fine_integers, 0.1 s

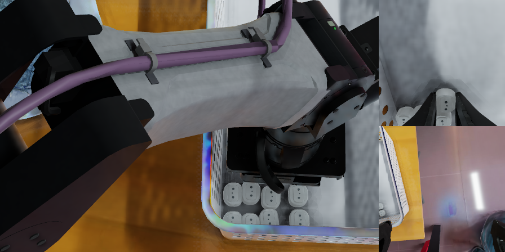R 273 -270 300, 45 1 -89, 2 -100 0, 90. L 268 -20 20, -1 0 -100, 23 -97 -1, 16. Camera 25 -6 770, 33 10 -94, 29 -96 0
27259,-27003,30001,-30535,-357,-7221,8959,26777,-2043,1971,-31153,-3635,110,1599

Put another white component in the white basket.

27259,-27000,30013,-30533,-360,-7229,8960,26724,-1638,1775,-31232,-3794,-16,988
